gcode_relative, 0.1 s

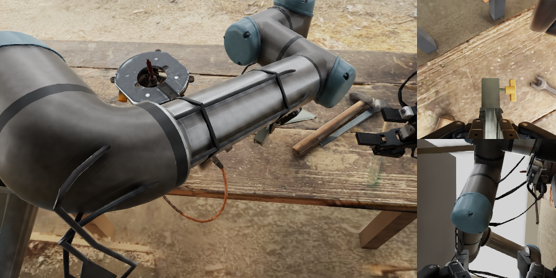R 429 -205 304, -15 96 24, 1 24 -97, 66. L 583 -57 81, -23 6 -97, 49 87 -6, 14. Camera 84 2 756, 55 10 -83, 12 -99 -5

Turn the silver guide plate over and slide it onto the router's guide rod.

T1 G91 G1 X0.0 Y0.0 Z0.0 A0.0 B0.0 C0.0 S65.6
T2 G91 G1 X-3.9 Y-4.1 Z26.0 A-3.5 B-0.6 C2.1 S0.1
